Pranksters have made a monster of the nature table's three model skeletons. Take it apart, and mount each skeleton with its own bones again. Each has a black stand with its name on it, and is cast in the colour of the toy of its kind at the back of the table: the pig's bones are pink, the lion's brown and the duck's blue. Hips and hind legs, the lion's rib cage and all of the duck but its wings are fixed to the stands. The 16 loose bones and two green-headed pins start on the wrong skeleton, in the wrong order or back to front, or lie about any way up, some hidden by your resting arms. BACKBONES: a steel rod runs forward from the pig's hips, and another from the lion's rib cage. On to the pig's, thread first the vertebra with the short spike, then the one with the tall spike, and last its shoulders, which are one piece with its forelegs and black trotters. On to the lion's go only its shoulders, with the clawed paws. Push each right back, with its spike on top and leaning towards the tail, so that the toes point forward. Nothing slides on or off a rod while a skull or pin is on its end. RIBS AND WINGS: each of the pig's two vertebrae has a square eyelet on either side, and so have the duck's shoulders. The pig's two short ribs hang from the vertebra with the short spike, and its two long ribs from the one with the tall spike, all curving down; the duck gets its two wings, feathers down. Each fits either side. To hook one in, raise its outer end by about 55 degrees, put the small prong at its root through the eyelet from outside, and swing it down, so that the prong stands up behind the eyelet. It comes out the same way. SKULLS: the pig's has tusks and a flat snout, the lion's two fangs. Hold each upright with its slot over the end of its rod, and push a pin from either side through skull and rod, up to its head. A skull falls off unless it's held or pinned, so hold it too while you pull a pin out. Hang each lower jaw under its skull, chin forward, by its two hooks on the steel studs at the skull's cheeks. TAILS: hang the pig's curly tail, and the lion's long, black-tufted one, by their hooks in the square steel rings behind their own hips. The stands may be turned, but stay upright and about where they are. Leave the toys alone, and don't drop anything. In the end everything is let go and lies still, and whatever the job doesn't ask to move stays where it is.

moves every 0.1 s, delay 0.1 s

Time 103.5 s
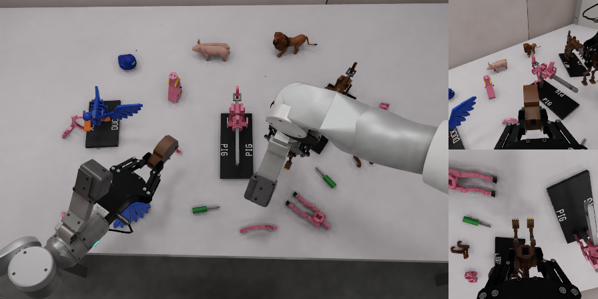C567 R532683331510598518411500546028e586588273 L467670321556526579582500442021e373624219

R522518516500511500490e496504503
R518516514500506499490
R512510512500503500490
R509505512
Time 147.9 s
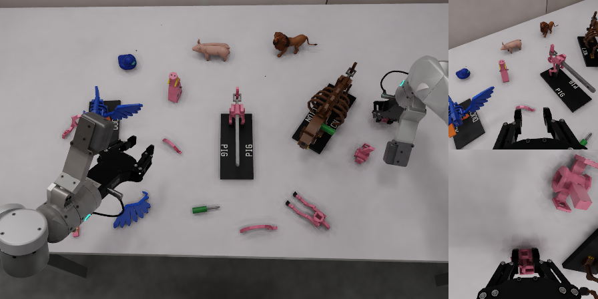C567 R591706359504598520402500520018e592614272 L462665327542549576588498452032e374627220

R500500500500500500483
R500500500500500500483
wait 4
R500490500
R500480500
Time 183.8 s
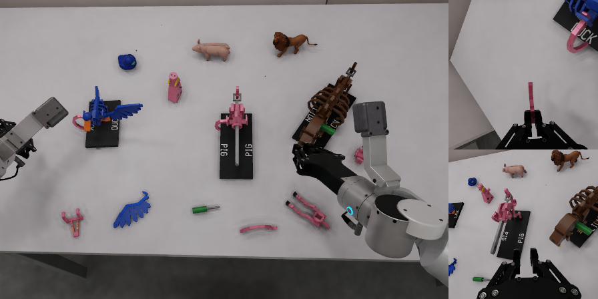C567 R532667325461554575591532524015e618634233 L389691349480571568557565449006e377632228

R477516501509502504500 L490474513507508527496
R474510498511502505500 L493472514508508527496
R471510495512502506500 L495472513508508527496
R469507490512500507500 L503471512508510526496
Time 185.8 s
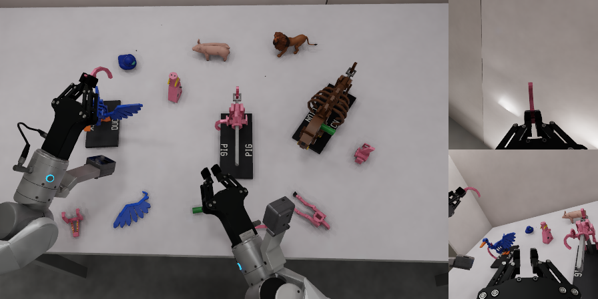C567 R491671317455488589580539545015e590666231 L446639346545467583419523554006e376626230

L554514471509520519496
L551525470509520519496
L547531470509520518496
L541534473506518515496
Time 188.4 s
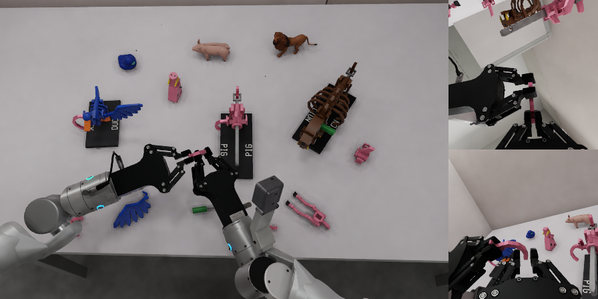C567 R487669325455488589580539546014e585666236 L485661320593488534464470588006e381633237

R499500501500500500487
R500500501500500500489
R500500500500499500495
hold
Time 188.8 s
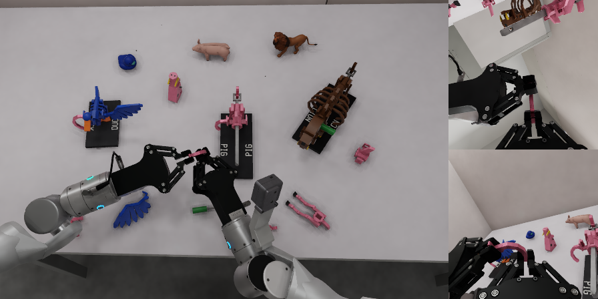C567 R487669326455488589580539546005e585667236 L485661320593488534464470588006e381633237

hold
hold
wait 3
L500500500500500500514
L500500500500500500510
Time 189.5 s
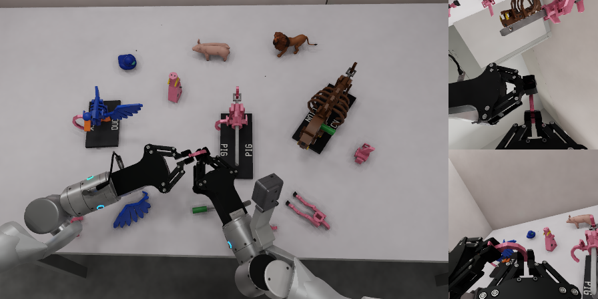C567 R487669326455488588580539546005e585666236 L485661320593488534464470588007e381633237

L500500500499500500507
hold
hold
hold
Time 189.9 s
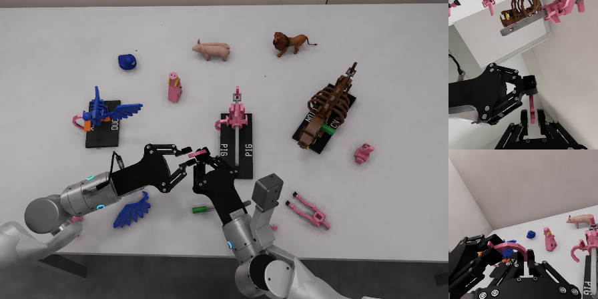C567 R487669326455488588580539546005e585666236 L486661320593488534464471589015e381632237

L487502495
L475504490
L469506489
L469505489
L481504494
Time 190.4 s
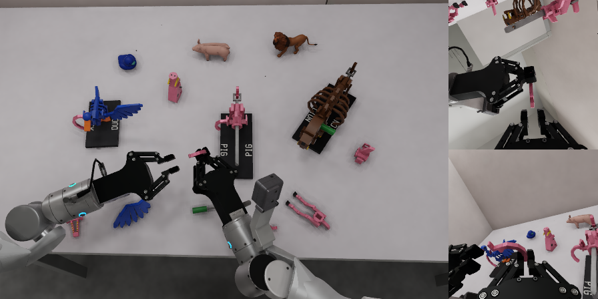C567 R487669326455488588580539546005e585666236 L476662316593488534464471589015e378630233

L493503499
hold
hold
R510503496500503494496
R521506492500506488496
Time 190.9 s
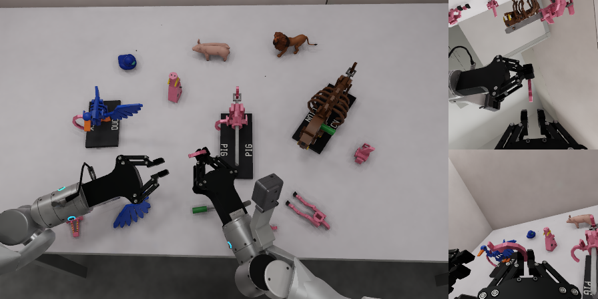C567 R488669325455489589581538545005e586666236 L473663315593489534464471589015e377628231

R533509486500508482496
R541512483500510478496
R543513485500511476496
R542513488499511476496
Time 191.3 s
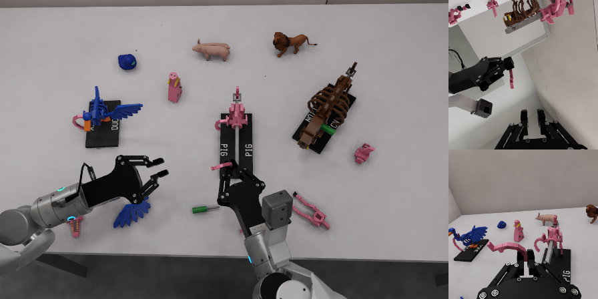C567 R502674320467500594594512533005e593663233 L473663315593489534464471589015e377628231

R538512499499511476496
R534512509500511475496e502500496
R528511526500511475496e491505503
R525513538499512476496
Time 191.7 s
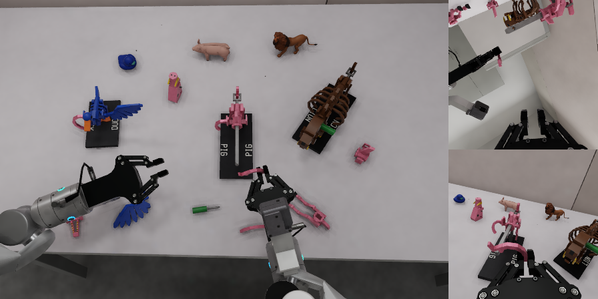C567 R518679321485512598595476518005e596661232 L473663315593489534464471589015e377628231

R520509549501512477496
R516508554501511477496
R513506549501509480496
R512504542501508483496e473504517
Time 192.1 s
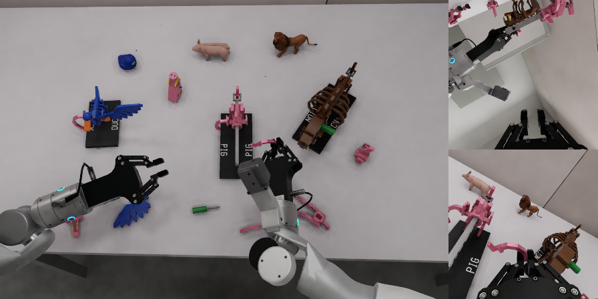C567 R526684340505515599583445504005e588663240 L473663315593489534464471589015e377628231

R505503531500506488496e475505510
R500503521499505492496
R493498511500502496496
R489495504
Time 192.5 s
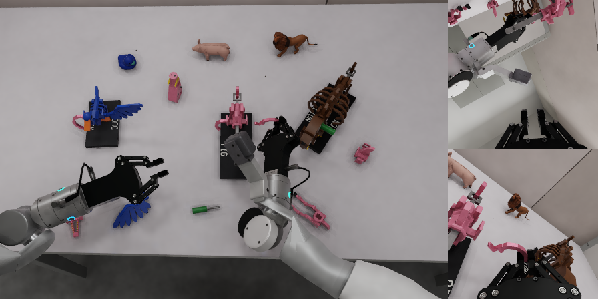C567 R528685351515514598573432498005e579664246 L473663315593489534464471589015e377628231

R492497500
R497499500
hold
hold
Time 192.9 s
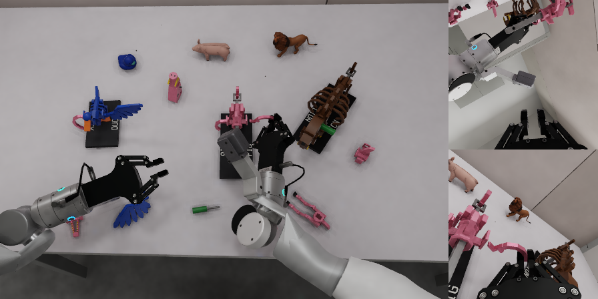C567 R526685351515513598573432498005e577664247 L473663315593489534464471589015e377628231

R497498501
R494497501
R495497500
R496498500
R494498500
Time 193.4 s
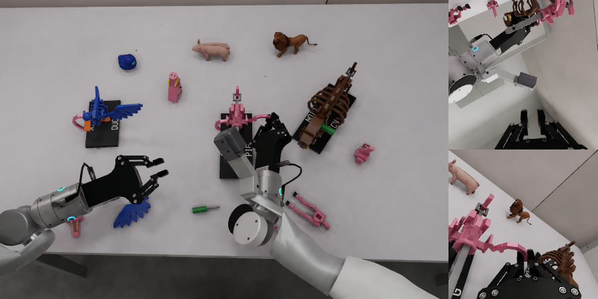C567 R524684352515513598573431498005e575664248 L473663315593489534464471589015e377628231

R495498500e492505496
R498499500e494504496
R501502499
hold
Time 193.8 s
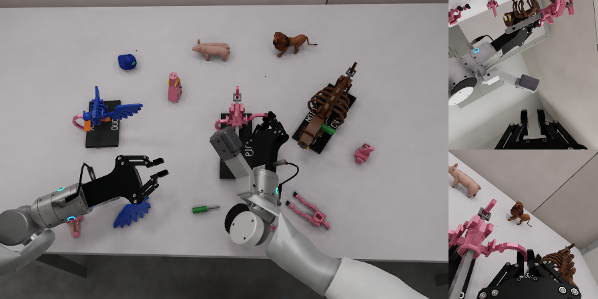C567 R523683352515513598573431498005e574665247 L473663315593489534464471589015e377628231

hold
R500503500499501503496
R499504500499500507496
R499505500499500511496
R500506500499500514496
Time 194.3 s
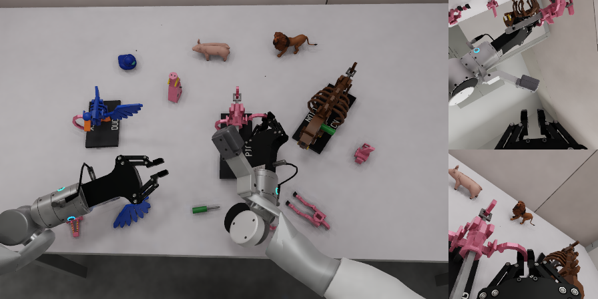C567 R522684352514515598577437498005e573666246 L473663315593489534464471589015e377628231

R500507500500500514496
R500506499500500514496
R500507499499500514496
R499506500499500514496
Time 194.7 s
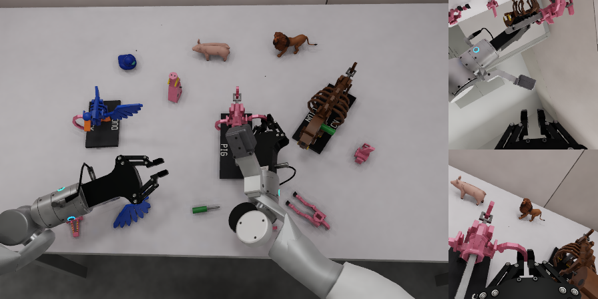C567 R522686352511517598589454498005e574667243 L473663315593488534464471589015e377628231

R499507500500500514496
R499506499500500514496e496507489
R498507499499500514496e496507489
R498507499499501514496
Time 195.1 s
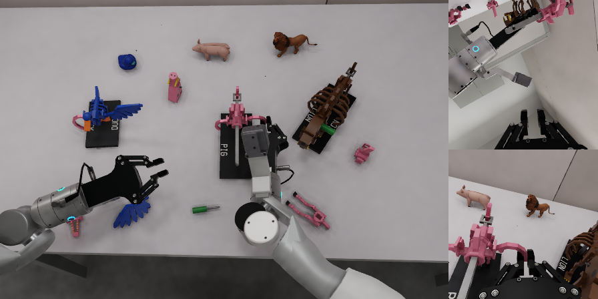C567 R521689352507519598596473499005e573669240 L473663315593488534464471589015e377628231

R497506500500501514496
R497507500500500514496
R498508499499500514496
R498507499499500514496
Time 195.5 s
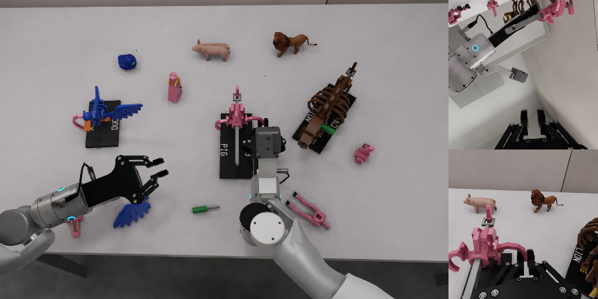C567 R520691352503519598600494498005e572671237 L473663315593488534464471589015e377628231

R497506500499500514496
R497506500500500514496
R497506499500500514496
R498506499499500514496
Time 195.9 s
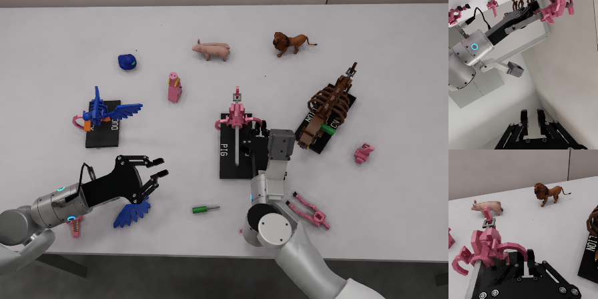C567 R518693352498519598599515499005e571672234 L473663315593488534464471589015e377628231

R499504500499500508496
hold
hold
hold
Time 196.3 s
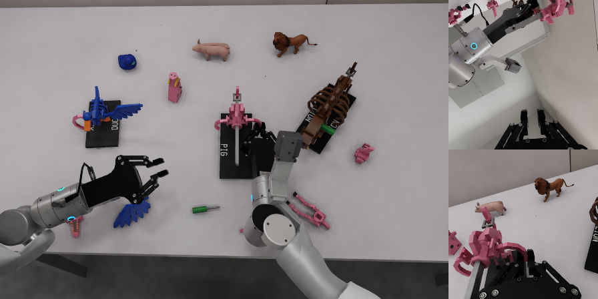C567 R518694352496519598597524499005e570673233 L473663315593488534464471589015e377628231

R500500500500500500514
R500500499500500500510
R500500499500500500507
hold
hold
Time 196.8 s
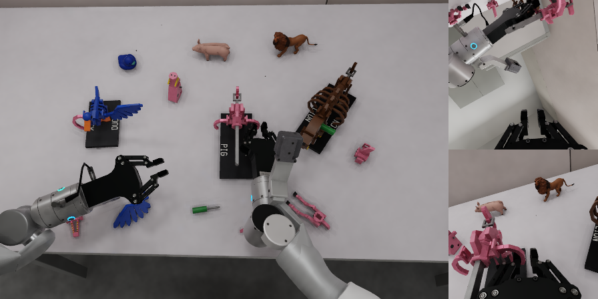C567 R517694352496519598597524499014e571673233 L473663315593488534464471589015e377628231

hold
R501498488
R502496476
R501495466
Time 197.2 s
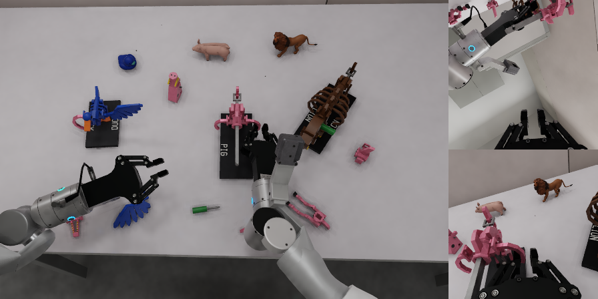C567 R518693349497519598597525498014e572673231 L473663315593488534464471589015e377628231

R501494462
R503494463499499499500
R505495465497498498500
R513497476491493493500
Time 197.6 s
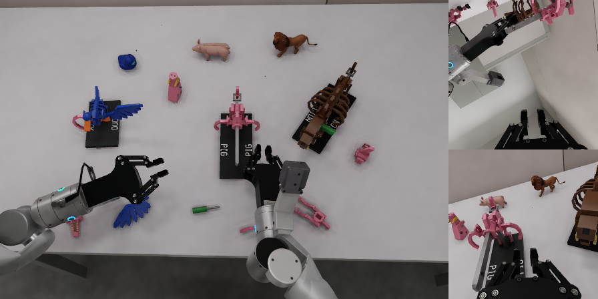C567 R519690334496520598597523499014e579673222 L473663315593488534464471589015e377628231

R521500486485488489500
R531495494483487487500
R533493495482486485500e535479507
R533491496483485484500
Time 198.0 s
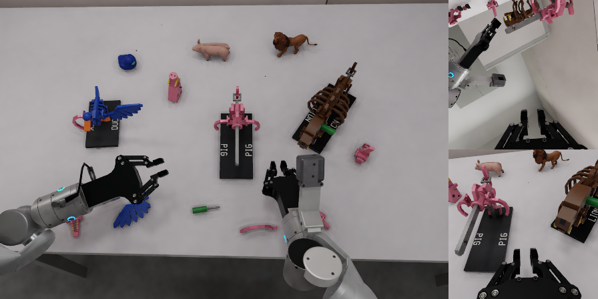C567 R528693327485546587599509512014e592667221 L473663315593488534464471589015e377628231

R533493496483485485500
R534493500482485485500
R535492504482486484500
R535492510483486484500
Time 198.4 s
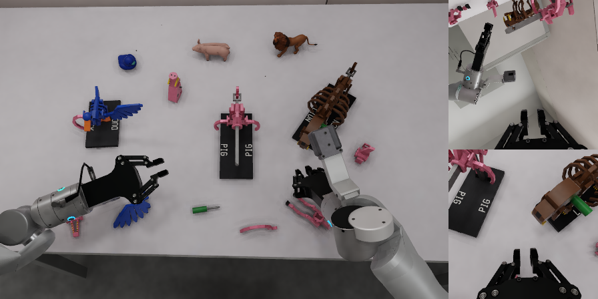C567 R540693323480574564593495535014e603656228 L473663315593488534464471589015e377628231

R533493512482486485500e527436550
R534494517482486484500e529407560
R542492524483485481500
R542491526481485480500e489395558
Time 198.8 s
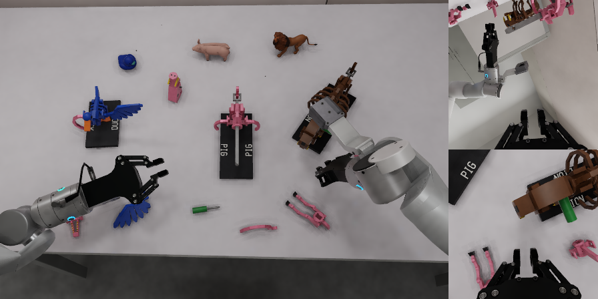C567 R551693325484592536581492558014e611633246 L473663315593488534464471589015e377628231

R546490529480484479500e469402555
R550488532479483477500e449410553
R554487533477483476500e430421551
R555488531478484476500e426442544
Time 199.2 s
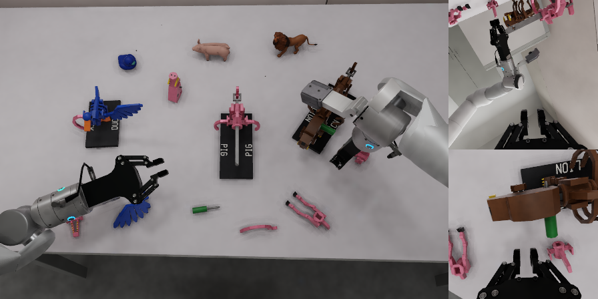C567 R559694331495599510566496575014e603607264 L473663315593488534464471589015e377628231

R556487530480485477500e427464536
R544491522488491483500e451485523
R528499513496496489500e477500510
R509504504500500497500
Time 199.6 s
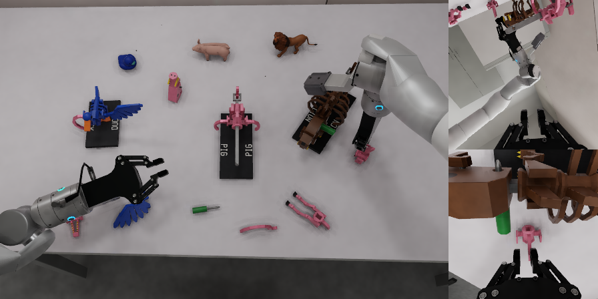C567 R573694338515598490553500585014e584596275 L473663315593488534464471589015e377628231

R501503499
hold
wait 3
R501507500
R502513500
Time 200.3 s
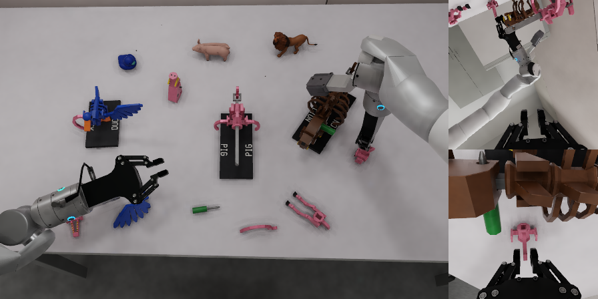C567 R575695338517598490553499585014e584597276 L473663315593488534464471589015e377628231

R502513498
R501511498
R500510498
R501510498
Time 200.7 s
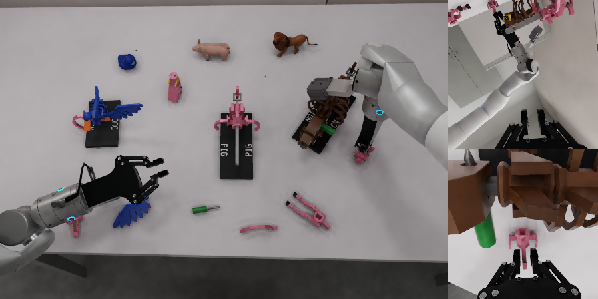C567 R576699338517598490553499585014e584600276 L473663315593488534464471589015e377628231

R501506499
R501506499
R500507499e502510500
R500508499e502510500
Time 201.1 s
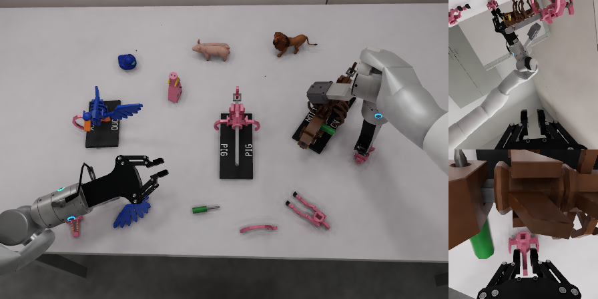C567 R576702338517598491553499585014e584601276 L473663315593488534464471589015e377628231

R499506498499500500495
R501504499499500500495
R500503499500500500487
R501502499500500500490
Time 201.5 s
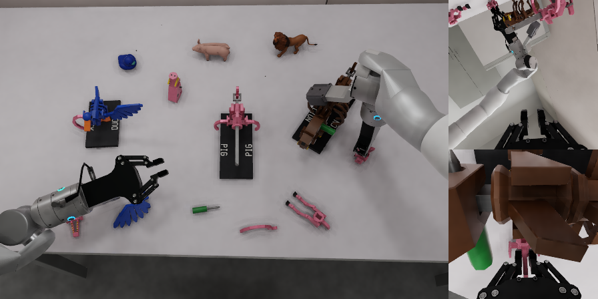C567 R576703337517598490553500585008e584603276 L473663315593488534464471589015e377628231

R499501499499500500495
R499501499499500500495
R500501499500499500495
hold
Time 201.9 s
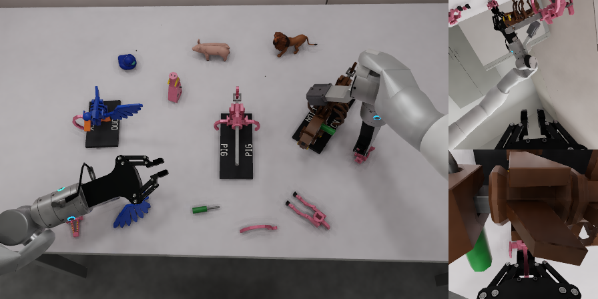C567 R576704337517598490553500585005e584604276 L473663315593488534464471589015e377628231

hold
hold
hold
R500491500
R500481500
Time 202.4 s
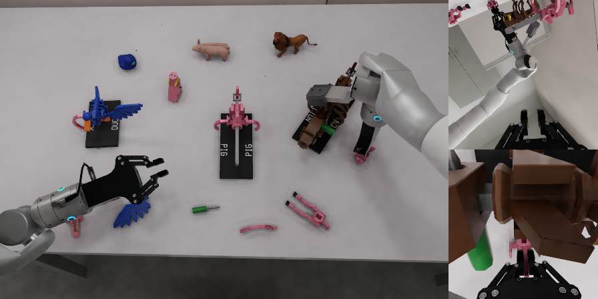C567 R576703337516598490553500585005e584603276 L473663315593488534464471589015e377628231

R500475502
R500474501
R501485501
R501494502
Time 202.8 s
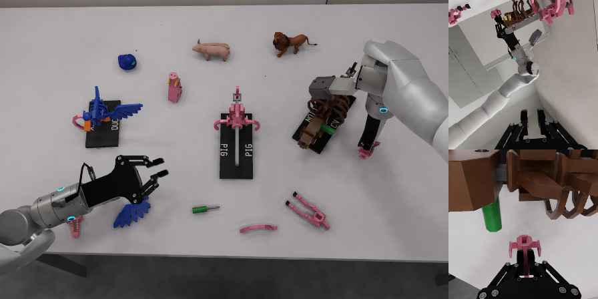C567 R576695337516598490553500585005e586598275 L473663315593488534464471589015e377628231

hold
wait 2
R490498493500491499495
R479496485500481499495
R469495478500474501495
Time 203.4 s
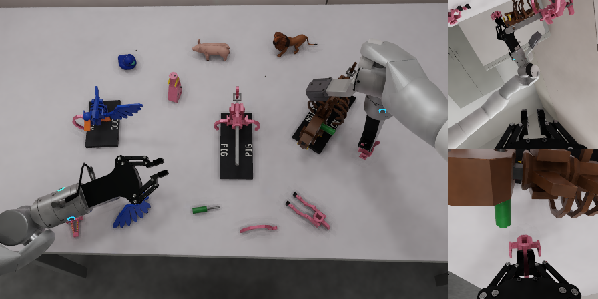C567 R574694335518598491545499589005e587595274 L473663315593488534464471589015e377628231

R467494475500471501495
R465494473500470500495
R465494474500470500495e506491494
R465494474500469500495e506494495
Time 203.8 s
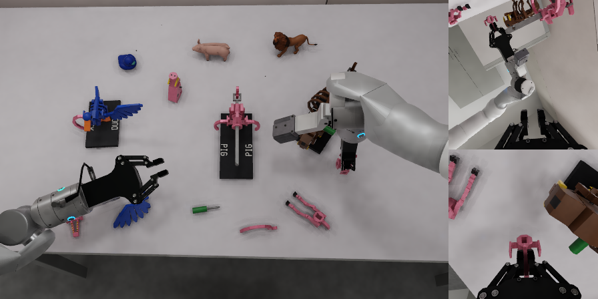C567 R560692326520598500504499600005e589589272 L473663315593488534464471589015e377628231

R463495474499470501495
R463494478499470500495
R464494482500470500495
R464494486500469500495e492495502
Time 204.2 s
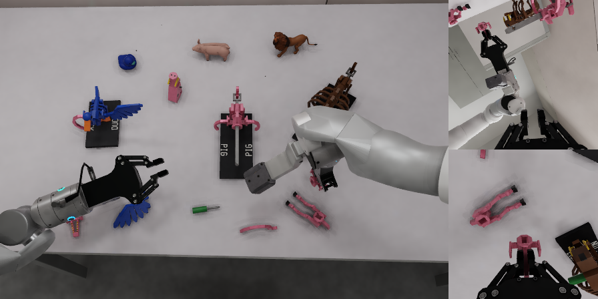C567 R545690317518598508460500591005e588585271 L473663315593488534464471589015e377628231

R464494490500470499495e491498504
R461495494500470500495
R460496496500470500495
R461494499500470500495
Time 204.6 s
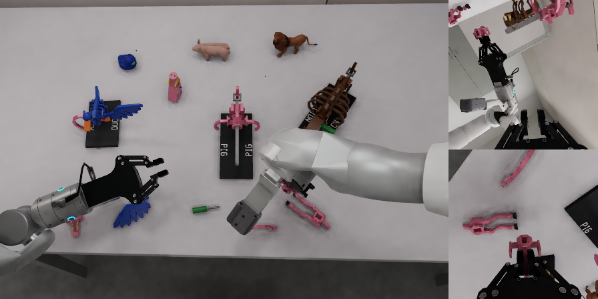C567 R530688314513598516423500564005e584583272 L473663315593488534464471589015e377628231

R460494500500470500495
R461494502500471500495
R461494501500471500495
R468494504501476501495e488503505
